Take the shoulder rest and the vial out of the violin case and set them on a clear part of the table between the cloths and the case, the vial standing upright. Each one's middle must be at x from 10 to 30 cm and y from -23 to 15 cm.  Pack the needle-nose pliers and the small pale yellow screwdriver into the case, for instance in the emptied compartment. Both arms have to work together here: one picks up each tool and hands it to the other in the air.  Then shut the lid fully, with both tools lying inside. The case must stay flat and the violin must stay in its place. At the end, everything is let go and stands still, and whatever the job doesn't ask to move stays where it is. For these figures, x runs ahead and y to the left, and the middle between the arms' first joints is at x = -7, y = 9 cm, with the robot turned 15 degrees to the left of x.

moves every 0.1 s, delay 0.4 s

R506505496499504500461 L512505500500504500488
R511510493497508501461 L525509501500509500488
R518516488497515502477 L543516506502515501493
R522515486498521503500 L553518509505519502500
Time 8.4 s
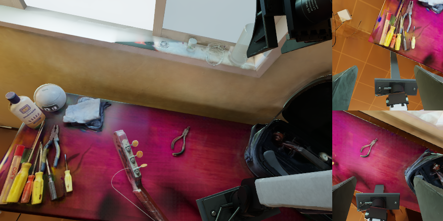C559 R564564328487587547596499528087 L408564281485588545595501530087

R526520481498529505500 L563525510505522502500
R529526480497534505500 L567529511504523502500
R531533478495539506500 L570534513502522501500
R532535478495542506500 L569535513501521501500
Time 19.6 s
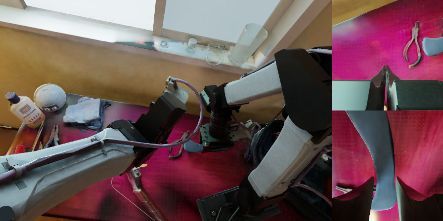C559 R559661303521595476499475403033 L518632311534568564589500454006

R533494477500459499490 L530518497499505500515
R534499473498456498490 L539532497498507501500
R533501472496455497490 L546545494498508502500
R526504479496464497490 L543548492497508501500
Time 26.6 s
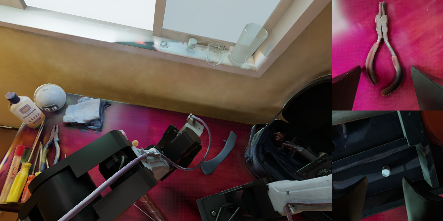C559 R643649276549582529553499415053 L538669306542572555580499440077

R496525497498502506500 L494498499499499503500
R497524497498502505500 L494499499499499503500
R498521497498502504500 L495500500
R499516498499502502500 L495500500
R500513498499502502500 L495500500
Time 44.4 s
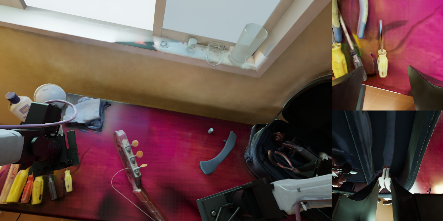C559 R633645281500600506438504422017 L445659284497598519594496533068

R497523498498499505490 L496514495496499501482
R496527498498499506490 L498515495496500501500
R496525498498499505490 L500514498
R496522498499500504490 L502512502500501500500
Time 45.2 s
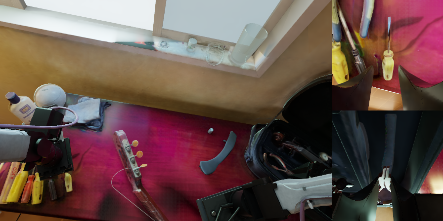C559 R634653281496600505439501421017 L444665280496599512594500535038

R496514499 L503506505
R497510499 L503504505
R495507499 L502501505
R495505499 L502500505
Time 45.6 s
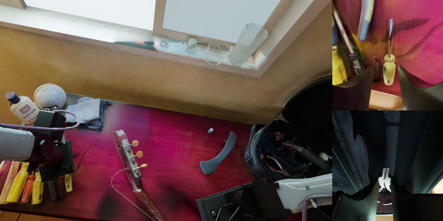C559 R634658281495600505438501421017 L444668279496600509594501535038

R495503499 L503500505
R495503499 L503500505
R495503499 L502500504
R495503499 L501500503
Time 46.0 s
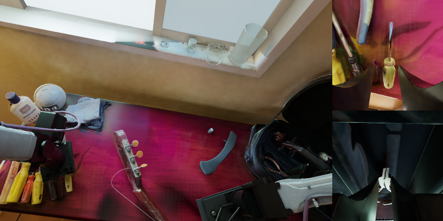C559 R635661281494600505438500421017 L444670279496600509594501535038

R495503499 L501500502
R496502499
R496501499
R496501499
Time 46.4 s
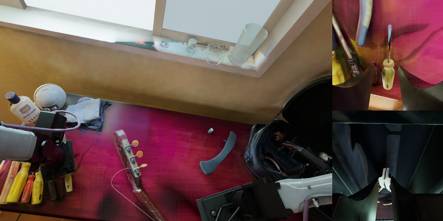C559 R635662281494600505438500421017 L444670280496599510594500535038

R497501499
R497501499
R497501499
R497501500
R497501500
R498501500
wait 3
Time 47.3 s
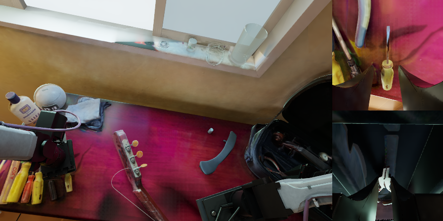C559 R634662281493600505438500421017 L444670280496599511594500535038

hold
R500499500500500500522 L501500500500499499462
R501498500500500499522 L501500500500499499462
R508492501501500497518 L502500500500499499483
R514485503501500494500 L502500500500500499483
R513470507501498493500 L502498503501500499483
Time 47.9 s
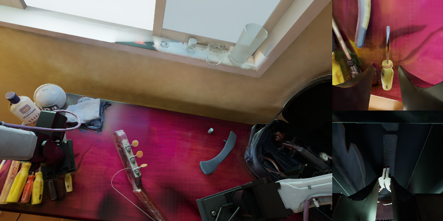C559 R634662280493600505438499421018 L444670280496599511594500535028

R513455511502497492500 L502496505502499499490
R504445517503492492500 L501491501
R496443524504488493500 L500486497
R482449537506479492500 L501474496503498497490
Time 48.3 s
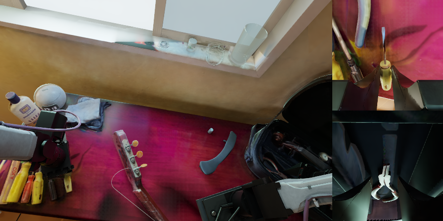C559 R634662280493600505438499421038 L444670280496599511594500535017

R475455549509472489500 L502463496506497496490
R466460555511466488500 L506452502513496492490
R455464553512463490500 L511446507518496489490
R447469548512462493500 L520436520522498485490
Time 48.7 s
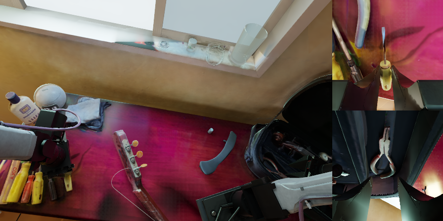C559 R629647284493600505445500417038 L444669281496599512594500535017

R442470545512461494500 L526430529524499483490
R437472540512460495500 L536436528521502481490
R435472537512459496500 L544441528517505480490
R432474525513459497500 L555451528511509479490
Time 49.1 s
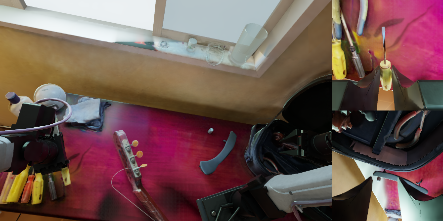C559 R617636302501599514479514403038 L446653285501596528593489535017

R429475515513460498500 L561458528506512479490
R427476502513460499500 L568465529502514479490
R425478493513460500500 L572474527498515480490
R427481484513459501500 L577483521494517481490
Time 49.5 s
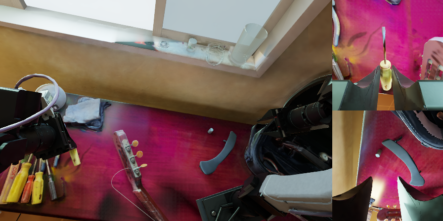C559 R596628315496597524524524406038 L456634296516586548590467528017

R429482479513459501500 L579487517492517481490
R440485471513462502500 L580492512491517482490
R449487466513466503500 L580495508490517482490
R459489462513469504500 L577497501489517483490
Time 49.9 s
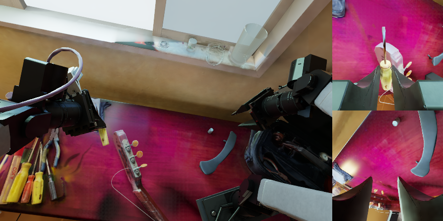C559 R572622316484594532562534429038 L477624307539579548586450513017

R463490462514470504500 L574498497488516483490
R474492471511477503500 L570499492487516484490
R483494480508484503500 L569500489487516484490
R492494491505491502500 L564497489488515484490
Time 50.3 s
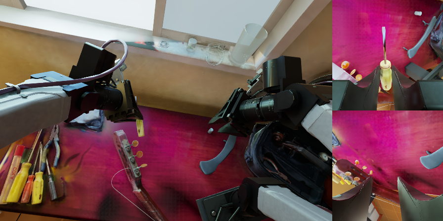C559 R554618308471589534581542460038 L500623314556575536579439503017

R495493497504495501500 L560493491489514484490
R496493500503496501500 L542492492490510487490
R497493500503497501500 L526494491490507491490
R498493500503497501500 L512495492492504494490
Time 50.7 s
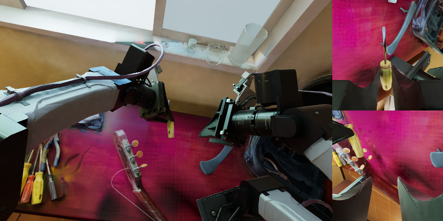C559 R545616298459584535587548487038 L527626314572567516569427496017

R497493500503497501500 L505495495494503496490
R497493501503497501500 L503495495496503497490
R498493501503498501500 L502495495497502497490
R498493501503498501500 L501496495497502497490
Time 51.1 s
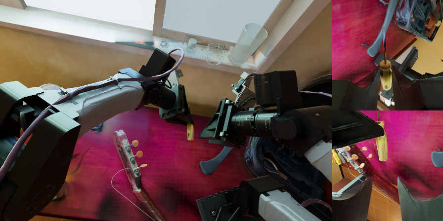C559 R545616297458584535587548489038 L540626313580560504561421496017

R498494501503498501500 L501497495497502498490
R498495502 L501497496498502498490
R499496502 L500499498
R499497502
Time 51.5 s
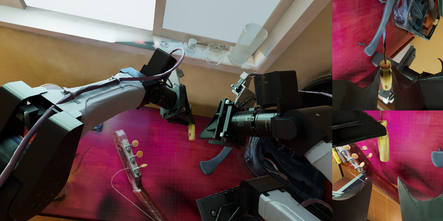C559 R545616297457583535587549490038 L541626313580559502559420497017

R500498501
hold
hold
hold
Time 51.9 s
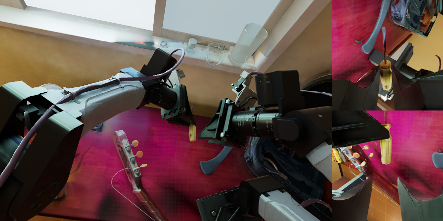C559 R544615297456583535587549492038 L541625311582558500558418498017

hold
R498509498495497499500
R497518496489494499500
R493525497489493499500
R489527499491493500500
R488526501496495500500
R490529499496498500500
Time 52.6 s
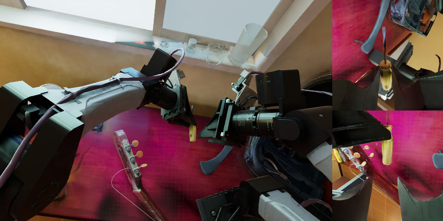C559 R544615297456583534587549493038 L542625311582557499557418498017

R494524500496501499500
R496518502497503500500
R499513500497504499500
R501513495496504499500
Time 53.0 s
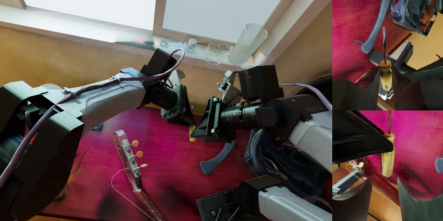C559 R540621300453584526587549497038 L542625311582557499557418498017

R503513493495503498500
R504513493496503498500
R504513493496502498500
R504513493496502498500
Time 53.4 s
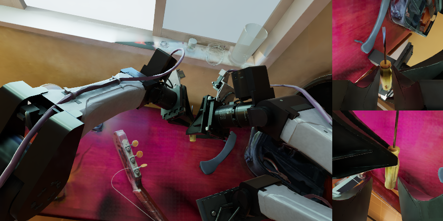C559 R538623303452583528586551499038 L542625311582557499557418498017

R503510495496502498500
R502506497498502498500
R501503499
hold
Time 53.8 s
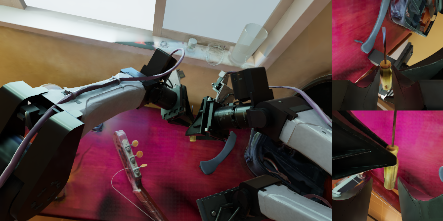C559 R538624302452584527586550497038 L542625311582557499557418498017

hold
hold
hold
R500500500500499501463
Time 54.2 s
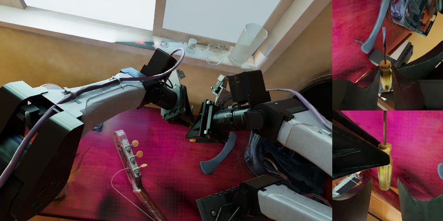C559 R538626301454585526587549494038 L542625311582557499557418498017

R500500500500499501463
R500500500500499500483
R500499500500499500485
R500499500500500500485
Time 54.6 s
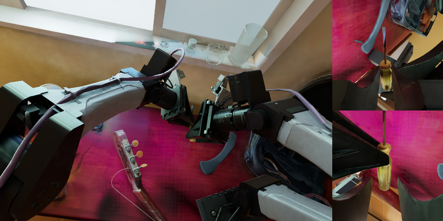C559 R539626301455585526587548494038 L542625311582558500558418498017

R500499500500500501485
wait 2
R500501499 L499500500500500500523
R502502498499500500490 L498500500500500500523
R506504497499502500490 L494499501499499501519
R510505497499503500490 L489497502499498501500
R519505497500504500490 L480488502
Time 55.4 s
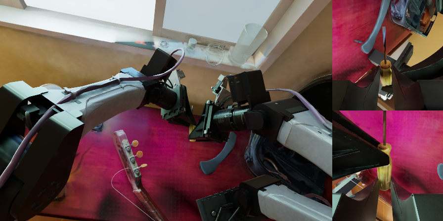C559 R538626301454585526587548494016 L542625311582558500558418498019

R527503497502504500490 L469478503501498499500
R542492513506515498490 L458469497502498499500
R552482529510525496490 L453458489503499497500
R562478538508537494490 L454457477504502496500
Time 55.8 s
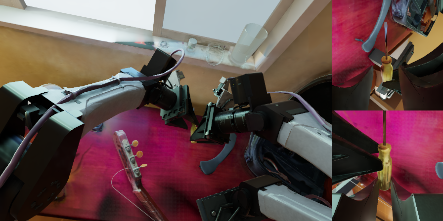C559 R541628300455586526587548491016 L541625311581559499559419499039

R569476541505544492490 L456463469503504496500
R576480533500551492490 L465474469502504497500
R581487522496555493490 L475482475502504497500
R586496506493559494490 L487484485503504496500
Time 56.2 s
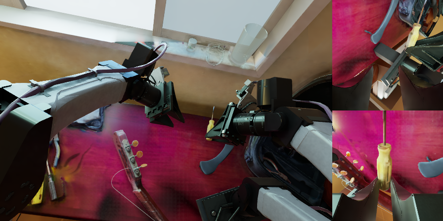C559 R554627304463585538584548474016 L528622311579561501561421503039

R590500495491560495490 L495483491503503496500
R588504483490561496490 L497484494503502496500
R586506475489560496490 L497484494502501497500
R582508465488559496490 L497485494502501497500
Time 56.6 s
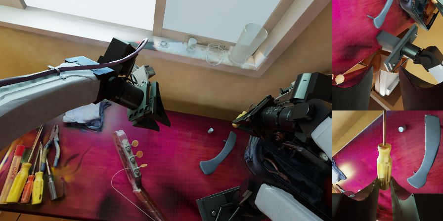C559 R577623313492587549563543435016 L518616304580560499560420501039

R581509458487559496490 L497485494502501497500
R574513454485557497490 L497485495502500497500
R568517452483554498490 L497484495502500497500
R553522455481546499490 L497487495501500497500
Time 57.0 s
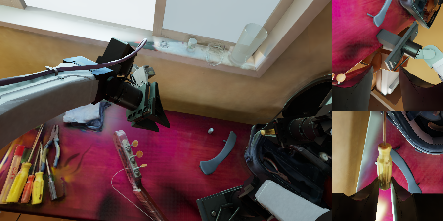C559 R599626308517592536520533408016 L517616303580560498560420500039

R541526459480539500490 L498493497
R522530466483528500490 L498500498
R509533470485520500490 L499503499
R506531480490513498490
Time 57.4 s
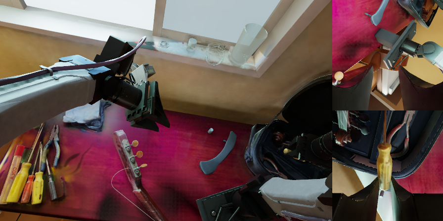C559 R622634292525597501458512410016 L517613303581559499559419498039

R501533485493508498490
R502529490495505497490
R501525490495504498490
R502521491495504498490
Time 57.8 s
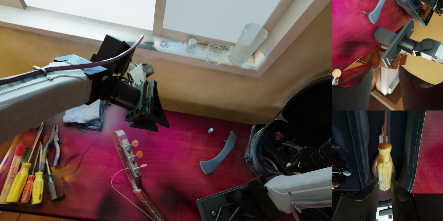C559 R627645284519596481437497423016 L517612302582558499558418498039

R503518492496504498490
R507512495497503497490
R510507497498503496490
R508503496497503496490
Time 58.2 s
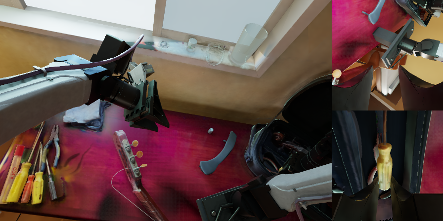C559 R628654283520596479434497425016 L517612302582557499557418498039

R505501494497503498490
R504501493497503498490
R504501494497503498490
R504501494497503498490
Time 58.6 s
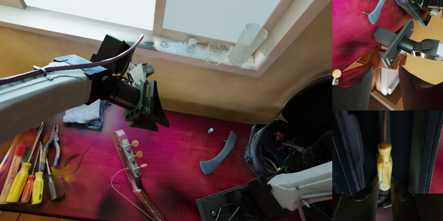C559 R629658284521596480434499425016 L517612302582557499557418498039

R504501493496503498490
R504501494497503498490
R503500496498502498490
R503500498
hold
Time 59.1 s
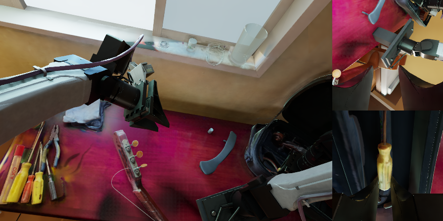C559 R629659283522595479434499425016 L517612302582557499557418498039

hold
hold
hold
R500499500500500500521
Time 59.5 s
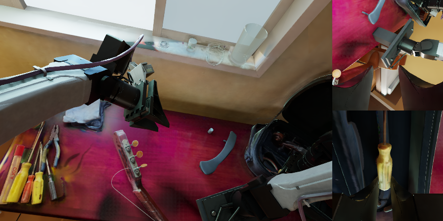C559 R630659282523594477432498427016 L517612302582557499557418498039

R500498500500500500521
R506491504502500497517
R512484507503500495500
R514470507504500493500
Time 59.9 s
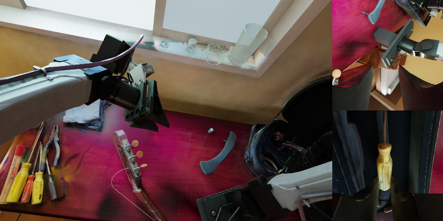C559 R630659282523594476432498427018 L517612302582557499557418498039

R515457507504501492500
R518442506505501492500
R519434505505502493500
R526428508508503491500
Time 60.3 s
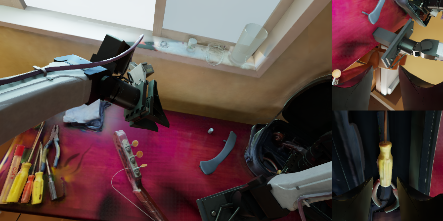C559 R631658282524594477432499427036 L517612302582557499557418498039

R532425512512502489500
R536424515515501488500
R536424517516500488500
R535425519515498489500
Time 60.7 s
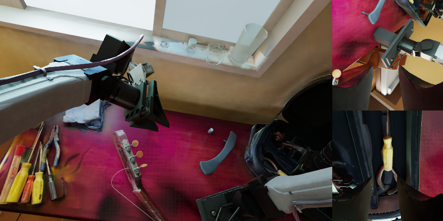C559 R633642281526594477430502429036 L517612302582557499557418498039

R534425520515497490500
R533425522514495490500
R532428523514494491500
R530438529512491494500
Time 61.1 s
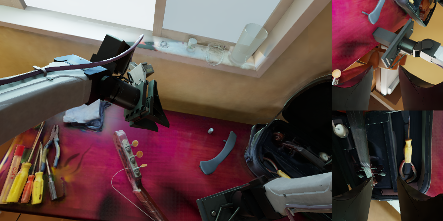C559 R644620284535593486427517434036 L517612302582557499557418498039

R529446533511489496500
R529457540510488497500
R528464544509487498500
R527473545508487499500
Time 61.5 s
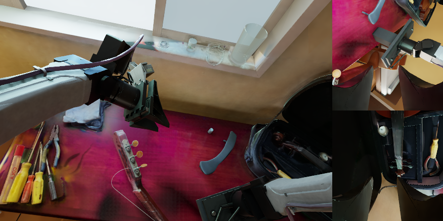C559 R656596289545589497430533437036 L517612302582557499557418498039

R525477548508486500500
R521484545507486501500
R519488543507487501500
R510494533505489502500
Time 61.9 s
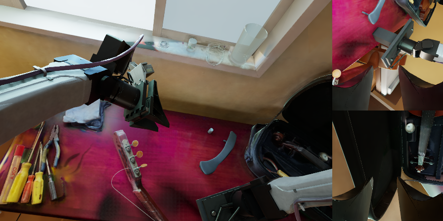C559 R667584296547588506434540436036 L517612302582557499557418498039

R502498525504490502500
R496497517503492502500
R495494513503493500500
R495492512503494499500
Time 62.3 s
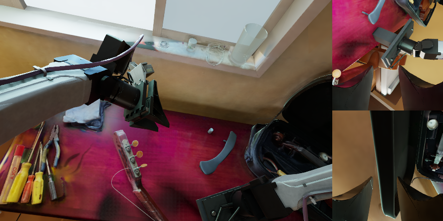C559 R678581309545588515439542433036 L517612302582557499557418498039

R494493511503494499500
R495493511503494499500
R495493511502494499500
R496493509502495499500
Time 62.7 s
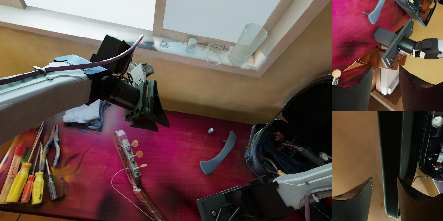C559 R679582311542589517440542432036 L517612302582557499557418498039

R497495506501497499500
R498499502
hold
hold
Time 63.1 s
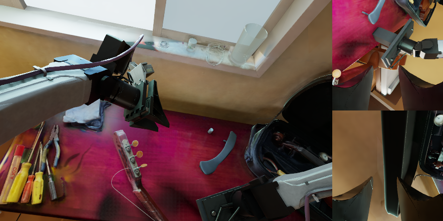C559 R678581312542589519442542431036 L517612302582557499557418498039

hold
hold
R497504497500501501540
R494507495499501502540
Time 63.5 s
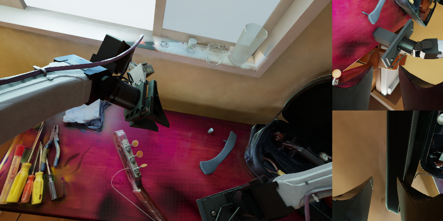C559 R678580314542588522444544429036 L517612302582557499557418498039

R493513494499501502534
R492512494500500501512
R493519496500500500507
R494526497
